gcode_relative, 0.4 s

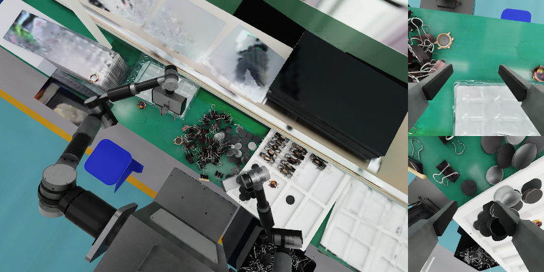R 328 -89 89, 0 0 -100, 80 -60 0, 52. L 415 355 93, -42 -5 -91, -12 99 0, 64. Camera 274 38 1190, 14 10 -99, 53 -85 -1

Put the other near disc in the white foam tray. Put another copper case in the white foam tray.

T1 G91 G1 X-1.4 Y14.3 Z-26.0 A0.1 B-0.1 C1.4 S51.1
T2 G91 G1 X2.4 Y110.4 Z-11.2 A0.0 B0.0 C0.0 S64.2
